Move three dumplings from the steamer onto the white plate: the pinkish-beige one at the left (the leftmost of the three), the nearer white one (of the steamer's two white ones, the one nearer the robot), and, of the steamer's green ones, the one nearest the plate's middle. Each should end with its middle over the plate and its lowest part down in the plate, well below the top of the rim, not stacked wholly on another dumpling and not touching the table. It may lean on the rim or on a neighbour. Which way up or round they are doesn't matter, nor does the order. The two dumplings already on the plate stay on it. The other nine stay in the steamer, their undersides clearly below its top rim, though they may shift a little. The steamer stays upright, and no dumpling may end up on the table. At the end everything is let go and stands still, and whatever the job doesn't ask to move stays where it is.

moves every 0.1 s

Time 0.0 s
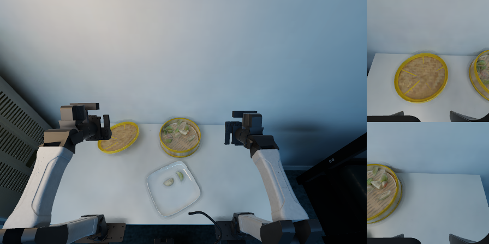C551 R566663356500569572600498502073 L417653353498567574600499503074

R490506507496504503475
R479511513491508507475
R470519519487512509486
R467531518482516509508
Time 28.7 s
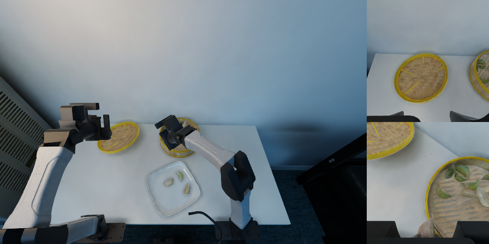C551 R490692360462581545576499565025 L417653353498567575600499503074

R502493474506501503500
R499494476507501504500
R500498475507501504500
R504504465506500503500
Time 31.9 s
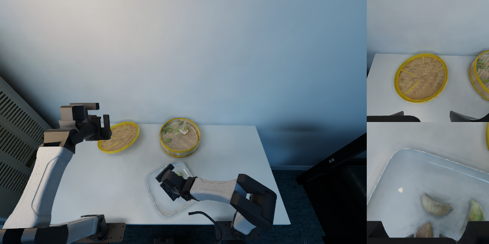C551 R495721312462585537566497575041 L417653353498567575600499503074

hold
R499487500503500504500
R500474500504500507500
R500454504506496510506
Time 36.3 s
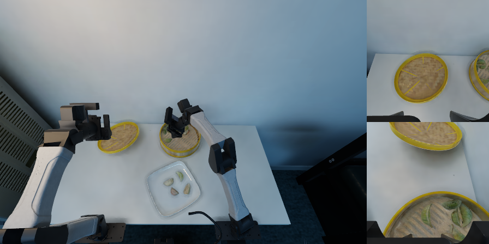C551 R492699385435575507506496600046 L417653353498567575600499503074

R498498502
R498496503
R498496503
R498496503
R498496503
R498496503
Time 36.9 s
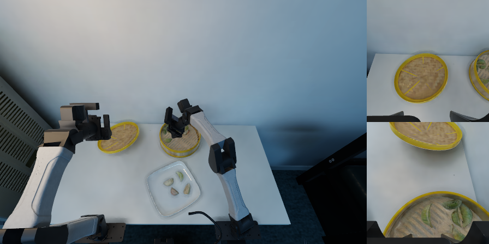C551 R492699386435575507506496600046 L417653353498567575600499503074

R499497502
hold
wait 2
R491507501501499500500
R483513502501498501500
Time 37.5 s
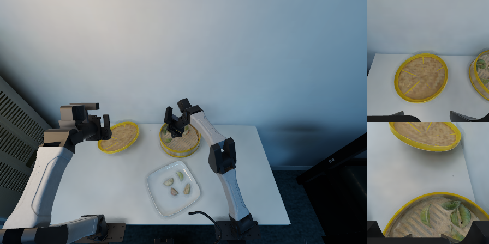C551 R492698386434575507506495600046 L417653353498567575600499503074

R475523504500497501500
R467529504500496502500
R471533503499497501500
R480533501497498501500
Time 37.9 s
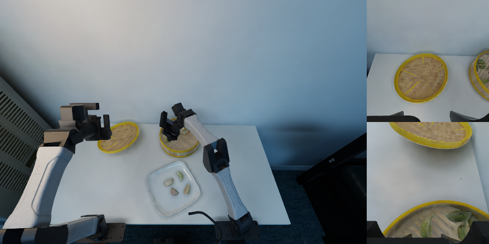C551 R485710386435576502501498600046 L417653353498567575600499503074

R488528503497500501500
R493523504498501501500
R495515504
R495510504500501502500
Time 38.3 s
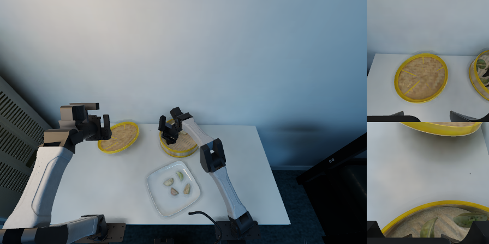C551 R483718386436577500501501600046 L417653353498567575600499503074

R495505504
R496506502
R496505502
R496504502
R496504502499501501495
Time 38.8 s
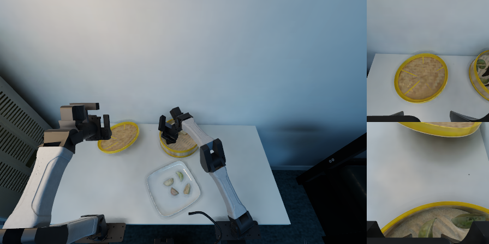C551 R483718386436577500501501600045 L417653353498567575600499503074

R497505501499501501495
R497504500499501501490
R499505498498501500490
R499505498499501500495
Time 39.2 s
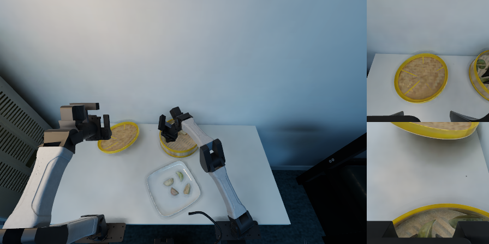C551 R482718387435576501502500600028 L417653353498567575600499503074

R500504497498500499490
R501505497499500499490
R501504497499500499490
R501504497499500499490
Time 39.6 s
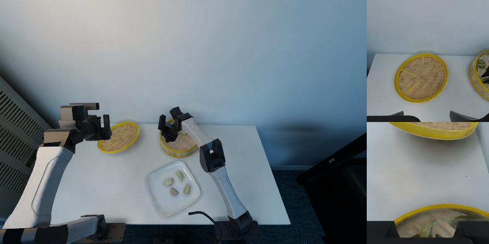C551 R482718387434576501502501600026 L417653353498567575600499503074

R501504497499500499495
R501504497499500499495
R501495497501499500495
R501485498502499500505
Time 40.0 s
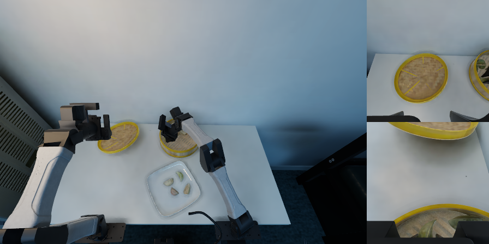C551 R482718387434575501503501600026 L417653353498567575600499503074

R501469497504500501500
R501452497506500502500
R502439493508499503500
R501426491509499504500
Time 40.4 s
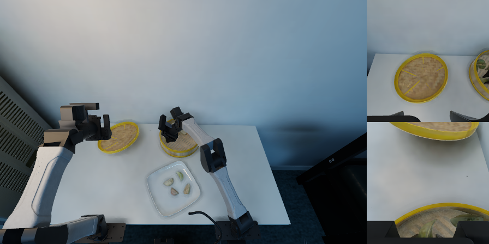C551 R483716386434575501503501600026 L417653353498567575600499503074

R500430493509499504500
R499433494509499504500
R501443491507499503500
R502457490505499501500
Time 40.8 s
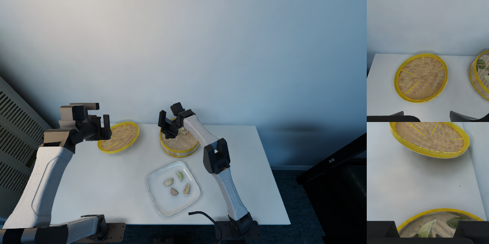C551 R482705385432573505502496600026 L417653353498567575600499503074

R503464491504499501500
R502466494504499501500
R503466495504500501500
R502464496505500501500
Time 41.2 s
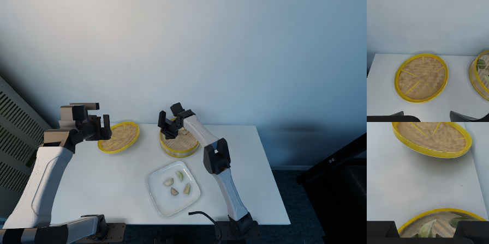C551 R482705384432573504502496600026 L417653353498567575600499503074

R502464496505500501500
R502466497505500501500
R502473498504500501500
R502485499
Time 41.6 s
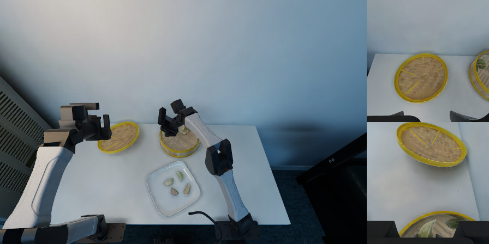C551 R482696383431572506501493600026 L417653353498567575600499503074

R502498500
R502506501
R502507501
R501506501
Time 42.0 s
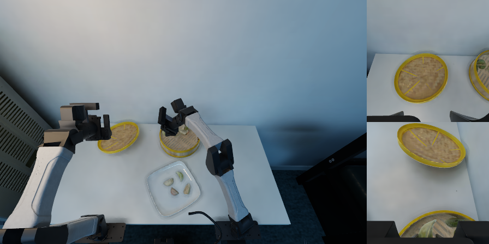C551 R483694383431572507502492600026 L417653353498567575600499503074

R500506502
R500505502
R500505502
R499505501
R499505501
R500505501
R500505502
R500505502
R499505502
R499504501
R499503501
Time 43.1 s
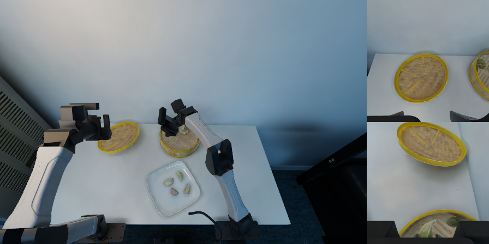C551 R483696383431573506502493600026 L417653353498567575600499503074

hold
hold
hold
R499496493
R499492484500502500500
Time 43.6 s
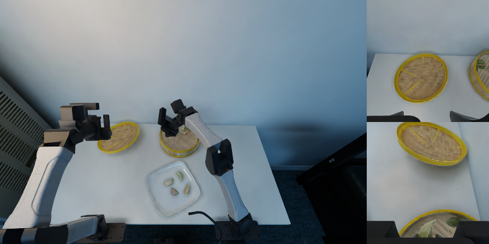C551 R483698382432573506502494600026 L417653353498567575600499503074

R498487470500503499500
R495470461503505500500
R491454470507504504500
R489448473510505506500
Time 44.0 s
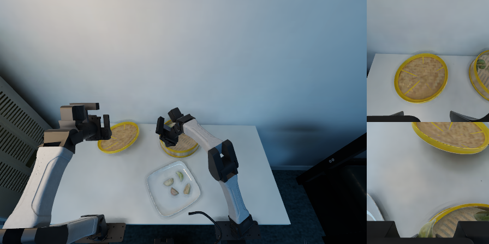C551 R483700369436577502503500600026 L417653353498567575600499503074

R491455474510506507500
R497468465507508505500
R496475475506506504500
R494478475506506505500
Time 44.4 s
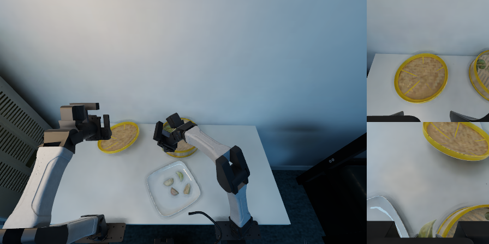C551 R482695358436576507507497600026 L417653353498567575600499503074

R494478474507506506500
R497480464506506506500
R495477474506505506500
R492478476507505507500
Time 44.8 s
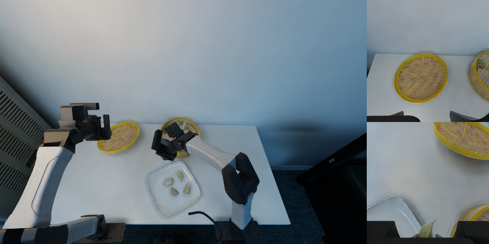C551 R482696346435576509509496600026 L417653353498567575600499503074

R493483475507505508500
R497490465505506507500
R496487473504504506500
R493486475504504508500
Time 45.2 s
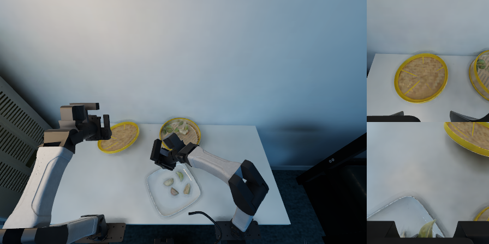C551 R482698336435575510511495599026 L417653353498567575600499503074

R493486475505505509500
R496491466504505509500
R495489473504504508500
R493489475504503509500
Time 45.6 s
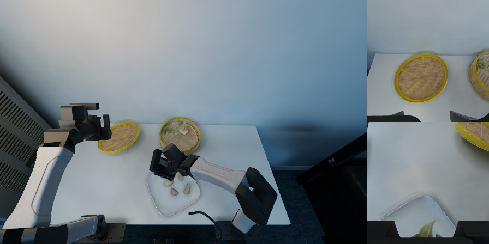C551 R481700325433573512512495599026 L417653353498567575600499503074

R493490475504504510500
R496493466503504510500
R494490473503503509500
R494497478501504508500
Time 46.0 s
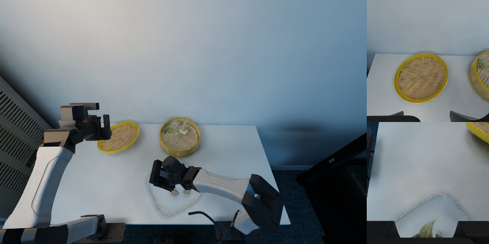C551 R480703314431571512512495599026 L417653353498567575600499503074

R493504483500506508500
R496510480499506507500
R497519482498505503500
R495523491497505500500
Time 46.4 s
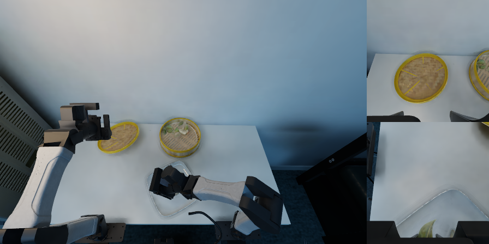C551 R481710307431571512515497599026 L417653353498567575600499503074

R494515500498505500500
R497520501497504497500
R498519500497502497500
R496517500498502497500
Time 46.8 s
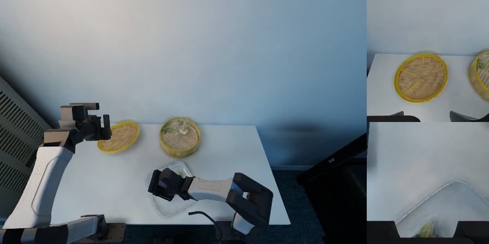C551 R481718307435575512518500598026 L417653353498567575600499503074

R495512501498501498500
R493501502
R491493503501501503500
R492493503501501503516
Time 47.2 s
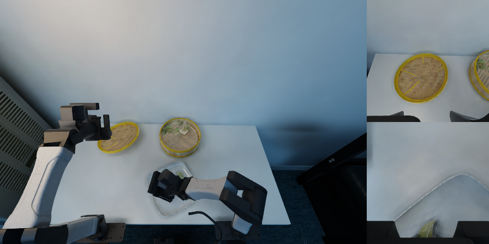C551 R482723307439578510518501598028 L417653353498567575600499503074

R492493503501501503516
R492493502501501503511
R493494501500500503500
R493494500500500503500
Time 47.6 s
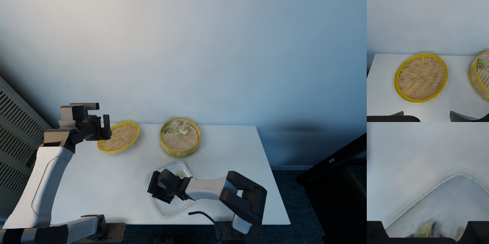C551 R481722307438578512519500598041 L417653353498567575600499503074

R493494501500500503500
R495495501
R497497500
R499484499502500505500
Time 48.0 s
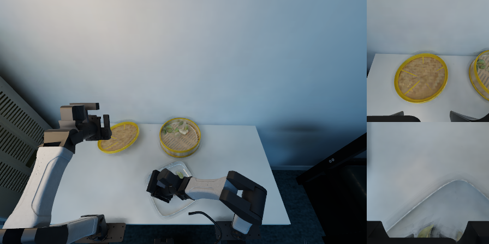C551 R480721308437576512520500598041 L417653353498567575600499503074

R500470499504500508500
R503447500508500514533
R508430500510501519533
R529435502511505519521
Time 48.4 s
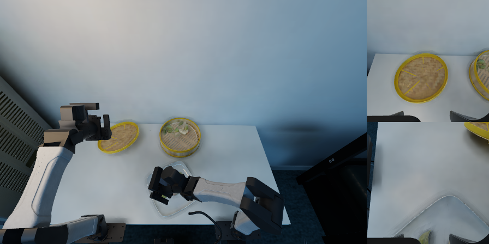C551 R478704308425564518520496598074 L417653353498567575600499503074

R548450506510508516500
R559476508507511511500
R559493511505513507500
R554502508504512505500
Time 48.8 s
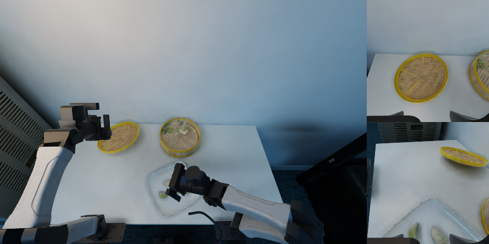C551 R493691311418548532532490594074 L417653353498567575600499503074

R540506505502509502500
R540504505504510504500
R542504506505511505500
R545507505505512505500
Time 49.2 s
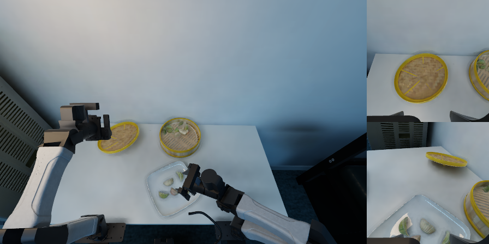C551 R504688314419538544543488590074 L417653353498567575600499503074

R541506505506512506500
R535507503506510505500
R532511502505509504500
R527512503503508503500
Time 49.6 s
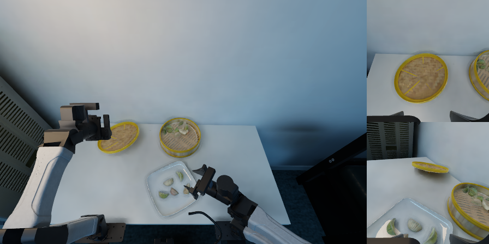C551 R513685316421526555553485583074 L417653353498567575600499503074

R519514501501505500500
R516516500500505500500
R515517499501504500500
R516518500501505500500
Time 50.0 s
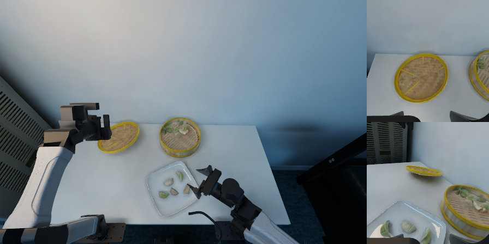C551 R517684317422521559557484581074 L417653353498567575600499503074

R516516501501505500500
R514515501501505500500
R515515501502505501500
R513517500501504500500
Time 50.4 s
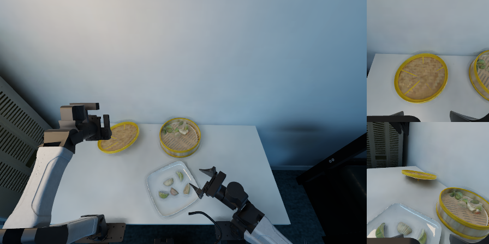C551 R520683317424514563561482577074 L417653353498567575600499503074

R510518501499503498500
R507518500498502497500
R505519500497502497500
R505519500497501497500
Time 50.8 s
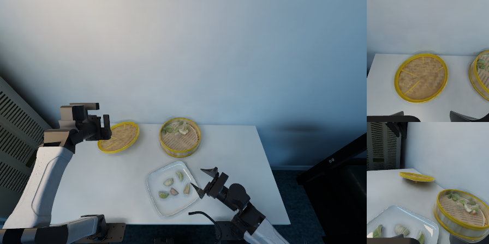C551 R521683317424512564562482576074 L417653353498567575600499503074

R505519500497501497500
R505516500497501497500
R503509499
R501505498
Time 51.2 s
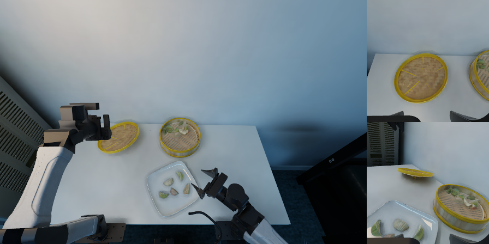C551 R522686318426514565563482576074 L417653353498567575600499503074

R501505498
R501505498
R501504499
R500503499
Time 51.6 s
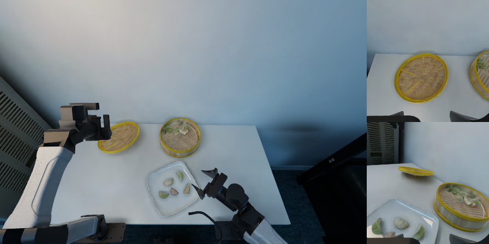C551 R522687318426516565563482576074 L417653353498567575600499503074

hold
hold
hold
hold
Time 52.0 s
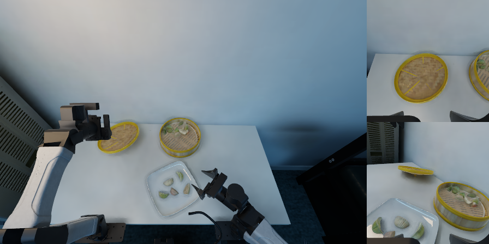C551 R522687318426516565563483576074 L417653353498567575600499503074

hold
hold
hold
hold
